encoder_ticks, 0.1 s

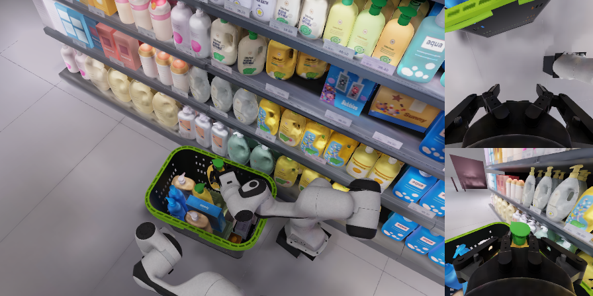R joints 3 -46 37 -158 -57 136 55, 405 -159 542, 80 -48 -36, -48 -87 10, 31. L joints -1 -40 0 -154 1 112 46, 322 304 444, -5 2 -100, -100 3 5, 85. Camera -166 485 1991, 36 -42 -83, -76 -65 0
2081,1528,2470,248,1399,3596,2671,31,2040,1597,2046,296,2060,3317,2568,85

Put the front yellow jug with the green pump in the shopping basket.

2039,1535,2521,215,1358,3601,2766,17,2040,1597,2046,296,2060,3317,2568,85
